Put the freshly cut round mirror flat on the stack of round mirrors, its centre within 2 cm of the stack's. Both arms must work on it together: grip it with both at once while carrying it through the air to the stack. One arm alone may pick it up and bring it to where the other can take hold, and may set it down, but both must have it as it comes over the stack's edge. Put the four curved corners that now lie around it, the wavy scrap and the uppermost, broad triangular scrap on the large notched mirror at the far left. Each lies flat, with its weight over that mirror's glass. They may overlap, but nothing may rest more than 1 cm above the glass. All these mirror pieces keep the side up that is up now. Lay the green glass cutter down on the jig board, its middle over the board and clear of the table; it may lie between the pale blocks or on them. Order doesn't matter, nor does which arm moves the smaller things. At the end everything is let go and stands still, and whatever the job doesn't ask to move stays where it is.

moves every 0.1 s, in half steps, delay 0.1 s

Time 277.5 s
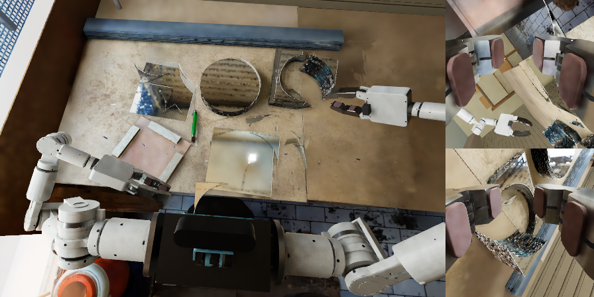C573 R625726375440564548452423543051e666627249 L447740272586543470483577561050e323738244

L488506500e495498473
L495502499e498498492
hold
hold
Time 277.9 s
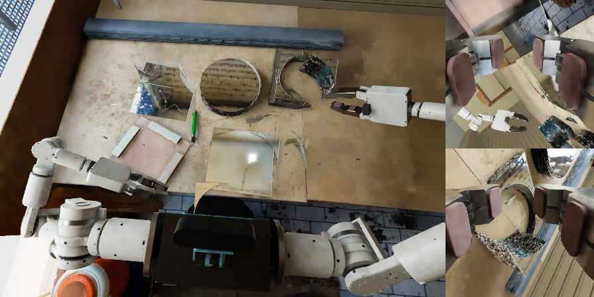C573 R625726375440564548452423543051e666627249 L445741273587542473481577561050e322738238

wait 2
L502500499e499498498
L505502492496500498500e497496488
L507504481491500494500e495496473
L512504474489500490500e494492459
L514504470488500488500e492486449
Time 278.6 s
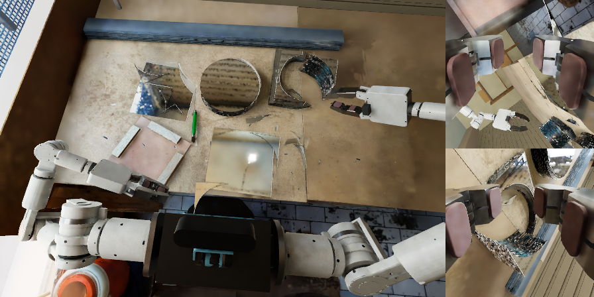C573 R625726375440564548452423543051e666627249 L447741270588539472483580558050e322737234

L516506465485498488500e490478441
L516508462482496485500e489472432
L516510465480494486500e489464429
L516512465480492486500e488454430
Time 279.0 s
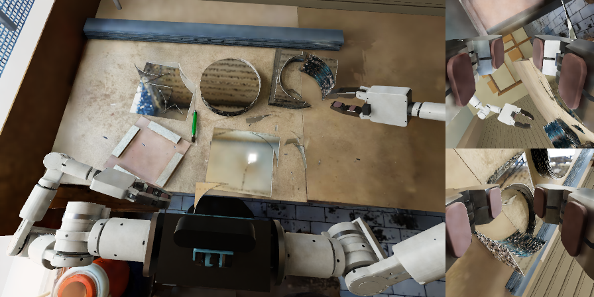C573 R625726375440564548452423543051e666627249 L450742264592526471491587549050e320731221

L514514466478490487500e488446430
L511518468478486490500e489440436
L510522470479486492500e490434441
L507528470478486495500e489430455
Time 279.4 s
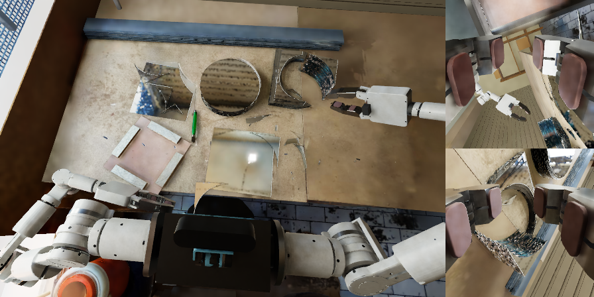C573 R625726375440564548452423543051e666627249 L453745258596513477496593536050e317720207

L503532470480486498500e490428461
L502534468479486501500e493430469
L500536469480486503500e494434478
L497536469482488502500e494440487
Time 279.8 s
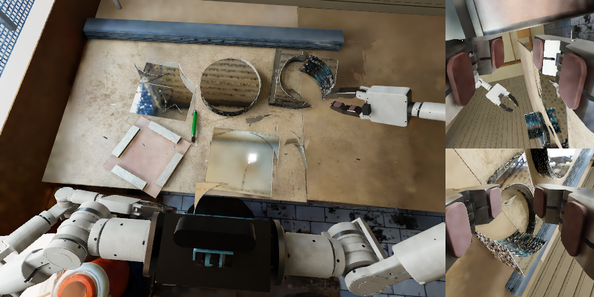C573 R625726375440564548452423543051e666627249 L454752252599510486494597522050e315706200

L497532469485492502500e494450494
L497526472489494505500e497460495
L496520479490494504500e498468497
L497512488494496501500e498482501
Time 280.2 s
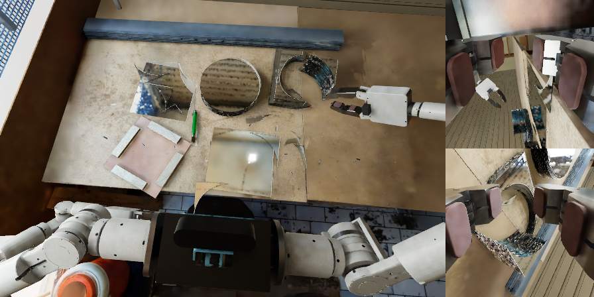C573 R625726375440564548452423543051e666627249 L453759247599511492490599512050e314696198

L500504496e498494501
hold
hold
hold
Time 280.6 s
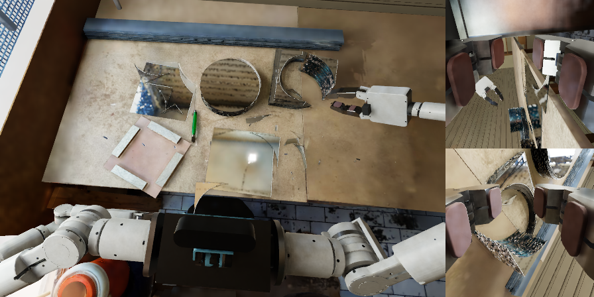C573 R625726375440564548452423543051e666627249 L453760246599511493489599511050e315694197

hold
L503506505500496500500e503508493
L514518522501486497500e519526465
L528530542500474493500e540552436
L539540556499464491500e563568412
L549544561496458490500e585576401
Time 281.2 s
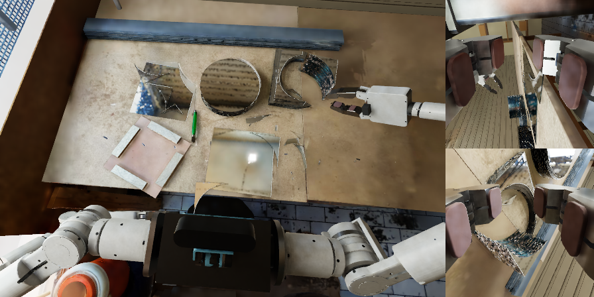C573 R625726375440564548452423543051e666627249 L457765253599509507491599510050e321701188

L557542563495458489500e602578402
L563534560494460487500e609574414
L562524556494466487500e606562433
L554516542495474489500e588548453
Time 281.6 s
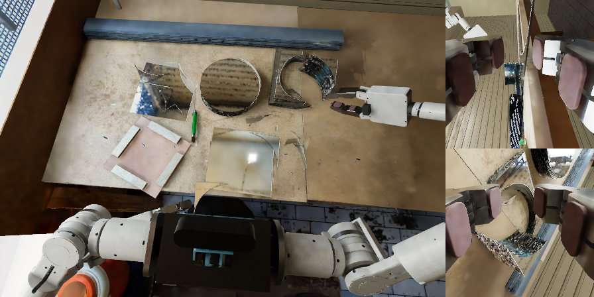C573 R625726375440564548452423543051e666627249 L469774265593502536496600504050e341715169

L535508526499484494500e556526473
L512502509e520510490
hold
hold
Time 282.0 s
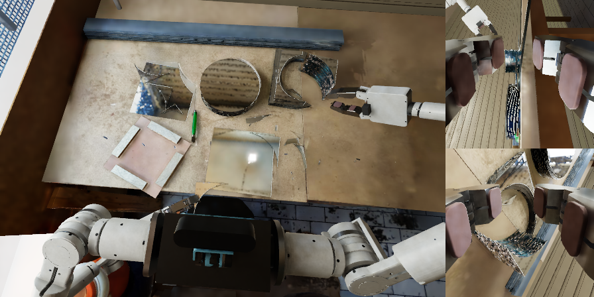C573 R625726375440564548452423543051e666627249 L475775270589499545500600502050e352721163

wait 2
L500498500500500500486
L500498500500500500486
L500500500500500500489
L500500500500500500489
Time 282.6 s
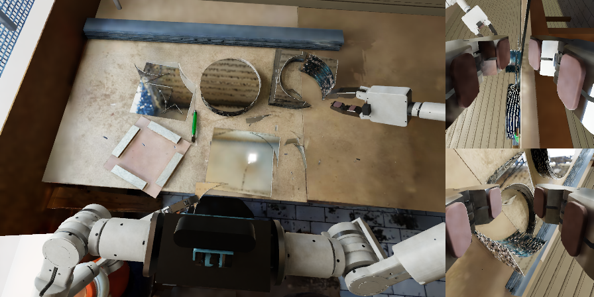C573 R625726375440564548452423543051e666627249 L475775270589499545500600502031e352721163

hold
L500498500
L500498500500500500493
L500498500500500500493
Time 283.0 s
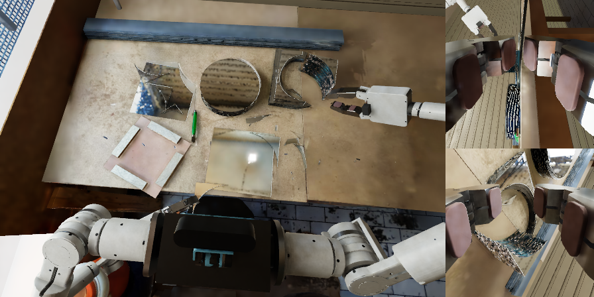C573 R625726375440564548452423543051e666627249 L475775270589499545500600503020e352721163

hold
Le512504493
Le514504492
hold
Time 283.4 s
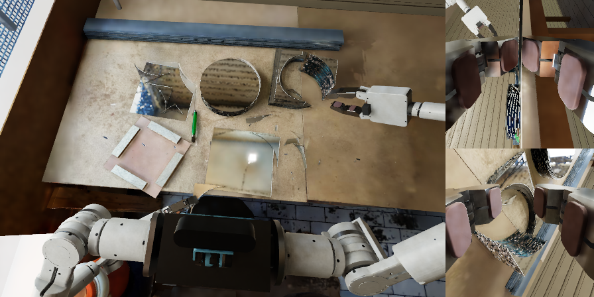C573 R625726375440564548452423543051e666627249 L475775270589499545500600503015e352721163

L500490500
L500482500
L500474500
L499466498
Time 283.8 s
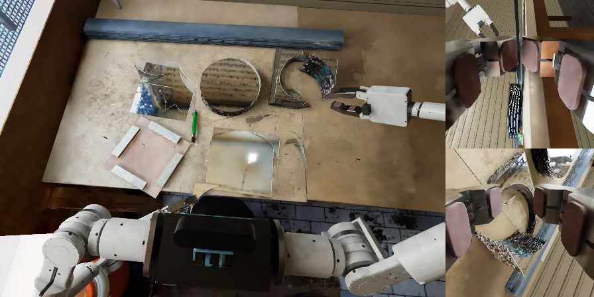C573 R625726375440564548452423543051e666627249 L475772270589498545500600503015e352719162

L499464498
L502464499e509478485
L502480499e513490487
L498496501
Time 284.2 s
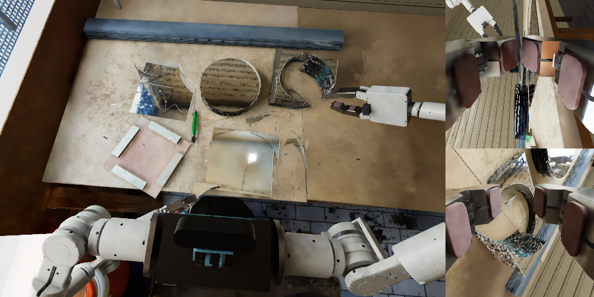C573 R625726375440564548452423543051e666627249 L475765270589499545500600503015e352715161

hold
hold
hold
hold
